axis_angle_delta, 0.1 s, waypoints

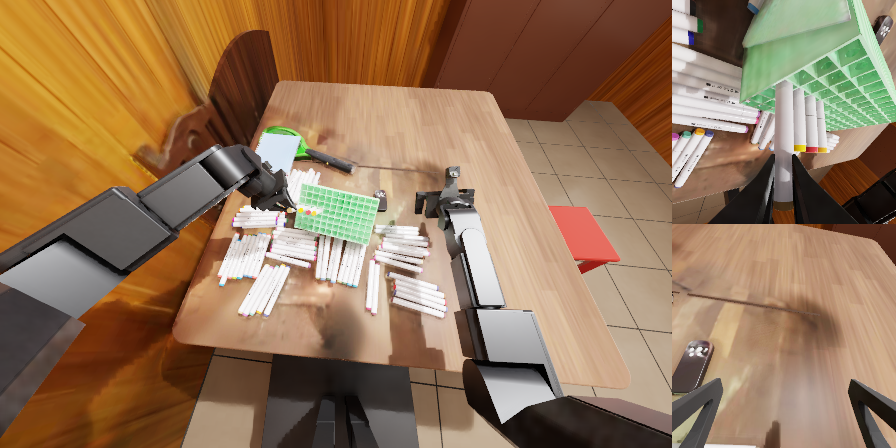R 612 -277 144, 85 -11 -51, -4 -99 15, 99. L 540 142 174, -6 -51 -86, 33 -82 46, 13. Base. Camera 220 23 646, 50 0 -87, 0 -100 0

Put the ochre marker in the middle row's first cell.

right position: 0.0 0.0 0.0; rotation: 0.05 0.99 -0.15 0.1; gripper: 9.9
left position: 0.8 -0.2 -1.0; rotation: 0.28 -0.96 0.03 0.7; gripper: 0.0
base: 0.0 0.0 0.0
